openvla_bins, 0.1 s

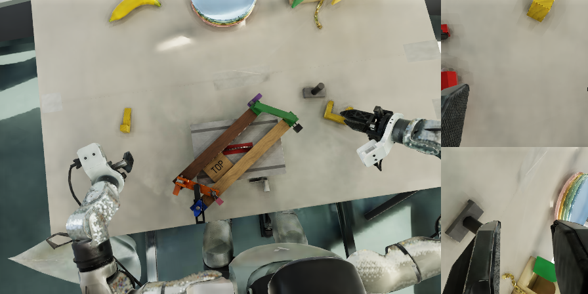R 290 -67 682, -65 -29 70, -55 -45 -70, 26. L -256 31 736, -12 -45 89, 91 -40 -7, 65. Camera 833, 0 -16 -99

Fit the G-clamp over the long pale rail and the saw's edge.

128 128 128 128 128 128 87 121 135 134 127 124 122 205
